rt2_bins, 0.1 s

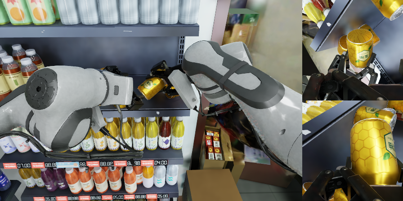R 528 118 103, 28 81 -52, -5 55 83, 65. L 421 162 147, 86 -22 -46, 47 68 56, 89. Camera -108 2 474, 81 16 -57, 19 -98 0

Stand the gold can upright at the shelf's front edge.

0 128 128 129 121 110 142 181 124 133 129 130 131 131 0
